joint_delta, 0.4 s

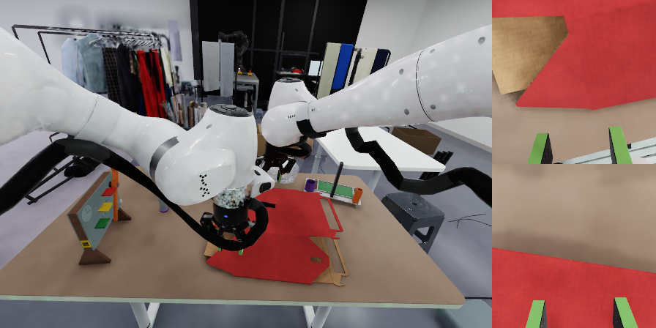R joints 14 21 15 -97 -10 125 29, 617 -101 118, 13 2 -99, 11 -99 0, 52. L joints -22 -6 -27 -134 0 132 -36, 335 28 97, 6 -2 -100, -20 -98 1, 46. Camera -19 17 532, 87 -3 -49, -1 -100 6

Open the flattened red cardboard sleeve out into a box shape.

R546688479817511304582492 L471601466605494421376490
